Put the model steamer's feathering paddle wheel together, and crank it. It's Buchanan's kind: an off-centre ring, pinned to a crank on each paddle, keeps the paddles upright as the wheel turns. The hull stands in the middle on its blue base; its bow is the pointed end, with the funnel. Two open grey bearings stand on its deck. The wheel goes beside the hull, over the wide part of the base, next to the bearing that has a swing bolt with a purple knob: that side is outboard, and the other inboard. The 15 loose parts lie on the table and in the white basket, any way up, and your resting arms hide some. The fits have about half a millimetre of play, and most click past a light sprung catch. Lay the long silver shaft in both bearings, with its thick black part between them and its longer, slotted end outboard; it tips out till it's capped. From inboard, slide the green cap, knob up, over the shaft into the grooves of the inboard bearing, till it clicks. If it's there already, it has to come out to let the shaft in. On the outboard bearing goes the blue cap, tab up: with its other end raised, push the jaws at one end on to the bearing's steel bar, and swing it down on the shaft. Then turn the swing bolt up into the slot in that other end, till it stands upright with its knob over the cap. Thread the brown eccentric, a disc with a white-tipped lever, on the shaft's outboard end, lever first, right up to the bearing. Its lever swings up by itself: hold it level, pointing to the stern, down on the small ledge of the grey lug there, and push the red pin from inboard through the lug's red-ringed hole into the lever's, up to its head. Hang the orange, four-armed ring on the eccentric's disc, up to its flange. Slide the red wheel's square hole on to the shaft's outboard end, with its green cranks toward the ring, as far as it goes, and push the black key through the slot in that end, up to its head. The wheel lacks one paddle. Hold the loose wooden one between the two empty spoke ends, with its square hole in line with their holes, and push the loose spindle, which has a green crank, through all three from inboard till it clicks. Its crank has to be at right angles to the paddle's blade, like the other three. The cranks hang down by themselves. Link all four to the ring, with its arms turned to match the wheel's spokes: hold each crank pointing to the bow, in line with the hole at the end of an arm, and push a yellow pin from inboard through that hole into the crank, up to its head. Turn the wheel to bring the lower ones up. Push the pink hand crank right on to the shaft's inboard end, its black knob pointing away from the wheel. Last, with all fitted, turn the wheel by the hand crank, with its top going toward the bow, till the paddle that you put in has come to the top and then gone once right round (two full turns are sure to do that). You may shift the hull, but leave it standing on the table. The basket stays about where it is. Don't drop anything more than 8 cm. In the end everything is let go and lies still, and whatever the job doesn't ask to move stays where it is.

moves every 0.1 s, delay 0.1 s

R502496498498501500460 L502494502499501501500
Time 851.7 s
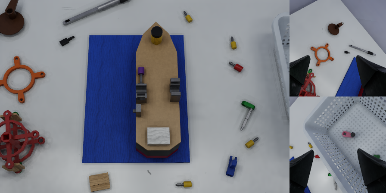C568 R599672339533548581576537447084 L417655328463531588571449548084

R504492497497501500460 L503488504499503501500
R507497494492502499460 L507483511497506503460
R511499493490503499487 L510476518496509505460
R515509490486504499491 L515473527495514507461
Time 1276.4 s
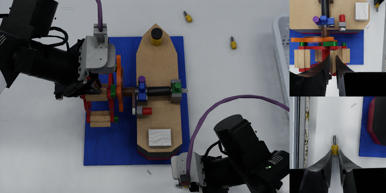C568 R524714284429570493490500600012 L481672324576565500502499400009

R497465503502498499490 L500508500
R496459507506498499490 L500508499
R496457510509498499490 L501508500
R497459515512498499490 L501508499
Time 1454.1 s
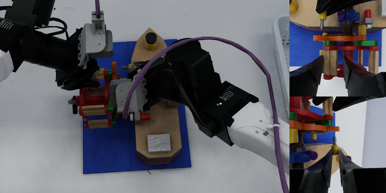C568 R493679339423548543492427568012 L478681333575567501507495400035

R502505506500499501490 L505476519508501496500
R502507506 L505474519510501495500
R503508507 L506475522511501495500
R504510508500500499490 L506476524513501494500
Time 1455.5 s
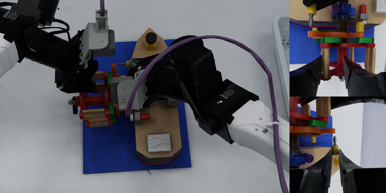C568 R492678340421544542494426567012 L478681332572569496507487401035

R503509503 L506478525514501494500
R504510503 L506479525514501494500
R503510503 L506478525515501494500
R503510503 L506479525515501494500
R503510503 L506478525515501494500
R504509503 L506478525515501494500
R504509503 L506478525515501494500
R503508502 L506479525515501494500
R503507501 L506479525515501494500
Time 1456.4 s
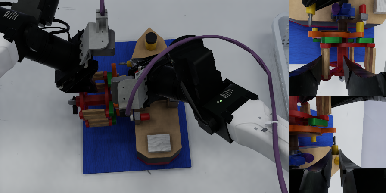C568 R492679341421545542494426567012 L478681332572569496507486401035

R503507501 L506479525514501494500
R503507501 L506479525514501494500
R503507501 L506479525514501494500
R503507501 L506479525515501494500
R502507501 L506479525515501494500
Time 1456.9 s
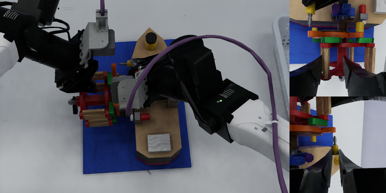C568 R492679341421545542493426567012 L478681332572569495507486401035

R502506501 L505481523514501494500
R502505500 L506482523514501494500
R501504499 L506481523514501494500
R501503499 L506481523514501494500
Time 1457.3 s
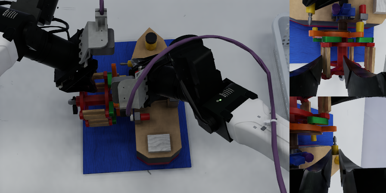C568 R492680341421545542493426567012 L477681332572569496507486401035

R501503499 L506481523514501494500
R501503499 L506481522514501494500
R501503499 L506481522514501494500
R501503499 L507482521513501494500
R501503499 L507483521513502494500
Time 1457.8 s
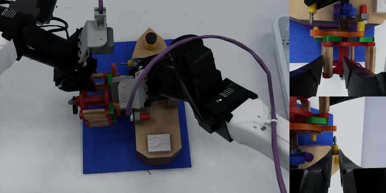C568 R493680341421545542493426567012 L477681333572569496508487401035

R501503499 L507483521513502494500
R501503499 L507483520513502494500
R501503499 L507485519512502495500
R501503499 L508485518512502495500
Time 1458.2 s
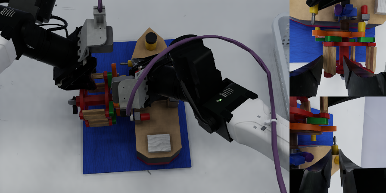C568 R493680341421545542493426567012 L477680333572569497508487401035

R501503499 L507485518512502495500
R501503499 L507486518512502495500
R501503499 L507486518512502495500
R501503499 L507486518512502495500
R501502499 L507486518512502495500
R500500500 L500500500500500500500
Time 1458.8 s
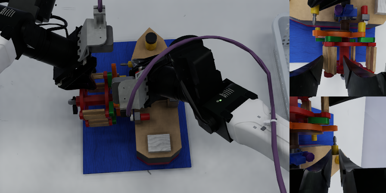C568 R493680341421546542492426567012 L477680333572569497508488401035

R500500500 L500500500
hold
hold
L501499503
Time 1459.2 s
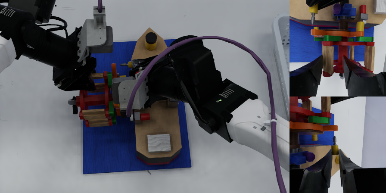C568 R493680341422546542492426567012 L477680332572569496508486401035

L501499504
L501499504
L501499504
L501496503501500500500
L501492501500500500500
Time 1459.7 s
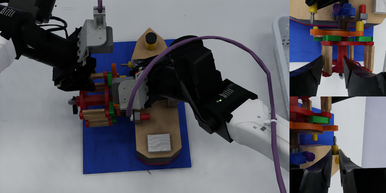C568 R493680341422546542492426567012 L477680332572569496508486401035

L502488501
L503487502
L504489503503500499500
L505490505506501497500
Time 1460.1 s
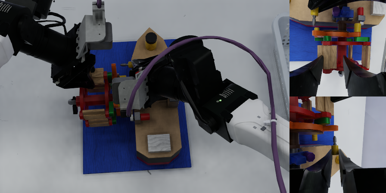C568 R493680341422546542492426567012 L477676333572569496508486401035

L506491506509501496500
L507488507511502495500
L507486508512502495500
L507486507511502495500
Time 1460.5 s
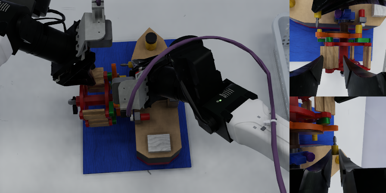C568 R493680341422546542492426567012 L477675334573568499508490401035

L507491507509502495500
L508496508507502496500
L508498507506502496500
L507500506505502497500
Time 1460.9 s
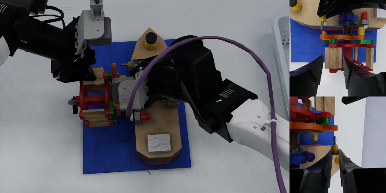C568 R493680341422546542492426567012 L478673335574567502508494400035

L507502505504502497500
L506502503504502497500
L506502503504502497500
L506503502503502497500
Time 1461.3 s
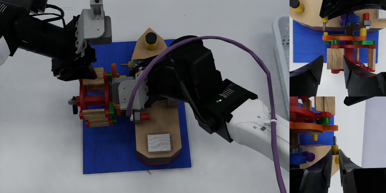C568 R493680341422546542492426567012 L478673336574567503508496400035

L506502502503502497500
L506502502503502497500
L506502501503502497500
L506501501503502497500
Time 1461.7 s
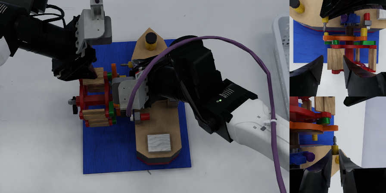C568 R493680341422546542492426567012 L478673336574567503508496400035

L506502501503502497500
L506501501503502497500
L506501501503502497500
L506500501503502497500
L506500501503502497500
L506500501503502497500
L506500501503502497500
L506500501503502497500
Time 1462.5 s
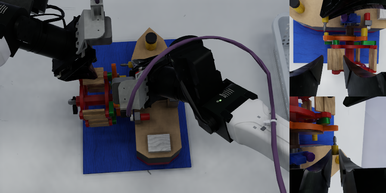C568 R493680341422546542492426567012 L478673337574567503508496400035

L505500501502502498500
L504498500502502498500
L504497500
L503498499
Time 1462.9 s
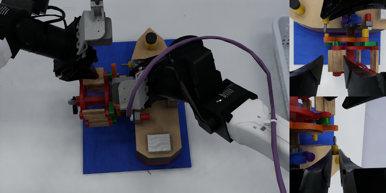C568 R493680341422546542492426567012 L479674337575566503507497400035

L503498499
L502498499
L502498499
L502498499
L502498499
L502498499
L502498499
L502499499
L501499499
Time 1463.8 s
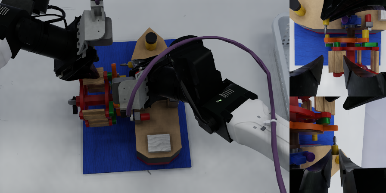C568 R493680341422546542492426567012 L479674337576565503506498400035

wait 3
L500501498
L501503497
L501506497
L500507498
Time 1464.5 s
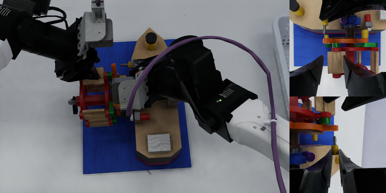C568 R493680341422546542492426567012 L479675336576565502506497400035

L500506500
L500506501
L500506501
L500507501
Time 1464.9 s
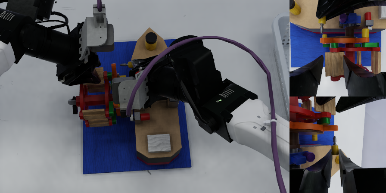C568 R493680341422546542492426567012 L480678336576565502505497400035

L500504501
L498503502
L497503503
L497504503
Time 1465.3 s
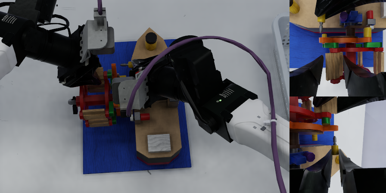C568 R493680341422546542492426567012 L480680336576565502505497400035

L497505504
L497504504
L497504505
L497504504
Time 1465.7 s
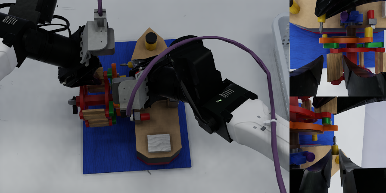C568 R493680341422546542492426567012 L480680336576565502505498400035

L496504504
L496504504
L496504503
L496504503
L496504503
L496504503
L496504503
L496504503
L497504503
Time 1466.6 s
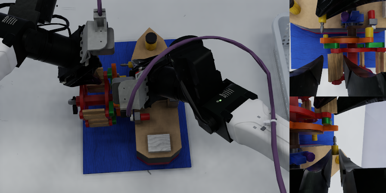C568 R493681341422546542492426567012 L480680337576565503505499400035

L498504502
L500504501
L500504501
L500504500
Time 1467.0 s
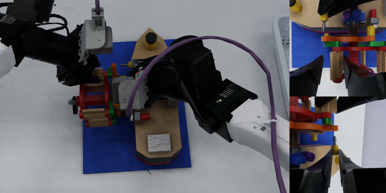C568 R493681341422546542492426567012 L479680337576565504506499400035

L500504500
L500504500
L500503500
L500503500
L500503500
L500503500
L500503500
L500505502
L499506504499499501500
L499507506
L499506506
L499504505
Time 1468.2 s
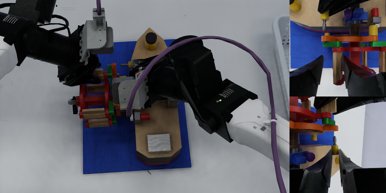C568 R493681341422546542492426567012 L479682338576565503506498400035

L499501504
L499500503
L499500503
L500500500501499500465
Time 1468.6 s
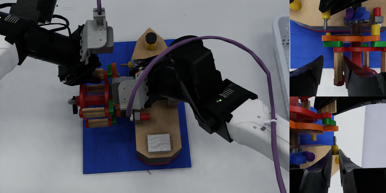C568 R493681341422546542492426567012 L479683338576565503506497400035

L501500497501500500465
L501499498501500500477
L501494499503499501488
L501493496502499501487
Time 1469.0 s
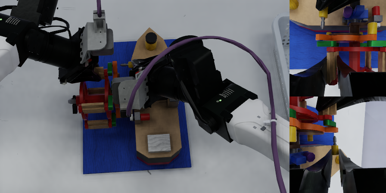C568 R493681341422546542492426567012 L479684337576565502506496400013

L501492496502499501487
L501491495
L501492495
L501492495
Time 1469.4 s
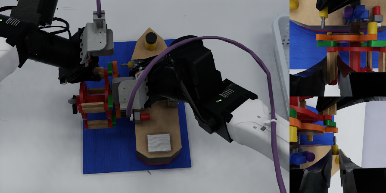C568 R493681341422546542492426567012 L479684337576565502506497400013

L501492495
L501492495
L501492495
L501492496
L500494498
L500496499
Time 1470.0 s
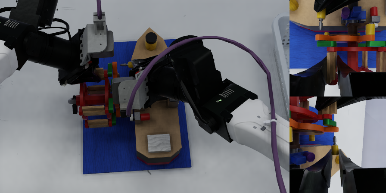C568 R493681341422546542492426567012 L479683336576565503506498400013

L500498501
L500498501
L500498501
L500498501
L500498501
L500498501
L500498501
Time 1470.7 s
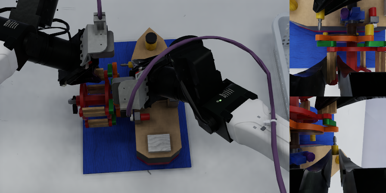C568 R493681341422546542492426567012 L479683336576565503506497400013

L500498502
L500498502
L500498502
L500498502504500500490
L500498502507500500490
L500498502509500501490
L500499503511500501490
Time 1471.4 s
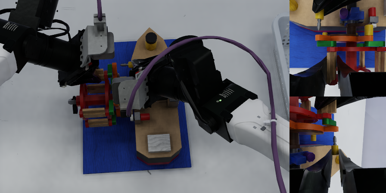C568 R493681341422546542492426567012 L479682335576565504506500400013

L500501505511500501490
L500502507511500501490
L500502507510500501490
L500502507508500501490
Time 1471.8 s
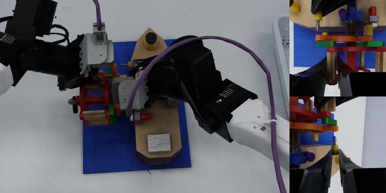C568 R493681341422546542492426567012 L479682335575565510506508401013

L500502507507501501490
L500502507506501501490
L500502507505501501490
L500502506505501501490
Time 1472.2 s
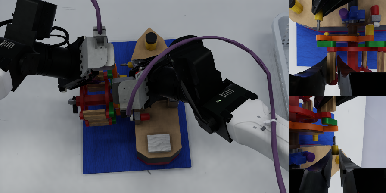C568 R493681341422546542492426567012 L479682335575565513506512401013

L500502506504501500490
L500502506504501500490
L500502506504501500490
L500502506504501500490
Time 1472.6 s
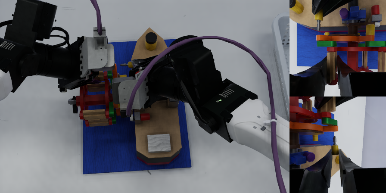C568 R493681341422546542492426567012 L479682335575565513506512401013

L500502505504501500490
L500502506503501500490
L500502505503501500490
L500502506503501501490
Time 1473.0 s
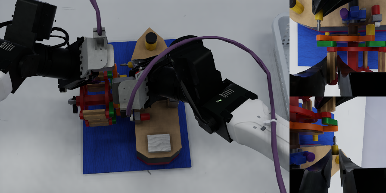C568 R493681341421546542492426567012 L479682335575565513507513401013

L500502505503501501490
L500501506503501500490
L500502506503501500490
R499500500497497503490 L500501506503501500490
R499500500494495507490 L500502506503501501490
R497500499495495507490 L500502506503501501490
R495499498496496506490 L500502505503501500490
R491496495498497505490 L500502506503501500490
R491494495499498504490 L500502506503501500490
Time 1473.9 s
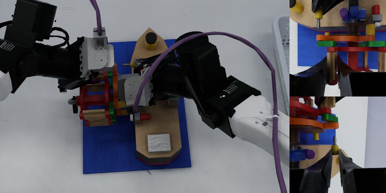C568 R494681342419545538492428569012 L479682335575565513507513401013

R492495496499498504490 L500502505503501500490
R493495497499499504490 L500502505503501501490
R494495497499499503490 L500502505503501501490
R494495498500499503490 L500502506503501500490
R494495498500499503490 L500502506503501500490
R494495498500499503490 L500502505503501500490
R494495498500499503490 L500502505503501500490
R494495498500499503490 L500502505503501500490
R494495498500499503490 L500502506503501500490
R494495498500499503490 L500502506503501500490
R495496498500499503490 L500501505
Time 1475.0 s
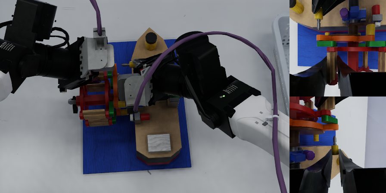C568 R493681341419544537493428569012 L479682335575565514506513401013

R496497498 L500502505
R497499498 L500501505
R498500498 L500501505
R498501498 L500501505
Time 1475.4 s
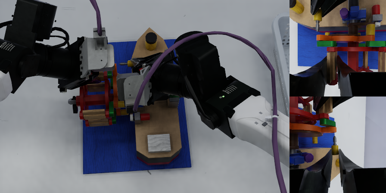C568 R492680341418542537494428569012 L479682335575565514506513401013

R499501498 L500501505
R499502498 L500501505
R499502498 L500501505
R499501498 L500501505
R499502498 L500501504
